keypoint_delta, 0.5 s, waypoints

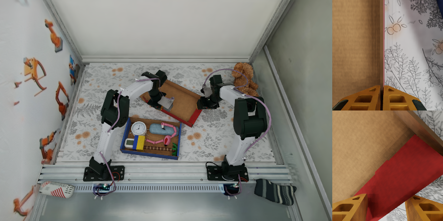R 216 905 544, -30 94 16, 94 27 19, 38. L -28 908 543, 24 96 -11, -53 3 -85, 2. Camera 946, 0 87 50, 100 0 0

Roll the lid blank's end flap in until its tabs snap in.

R490499499514501521493500484 L506500496510498506505498498
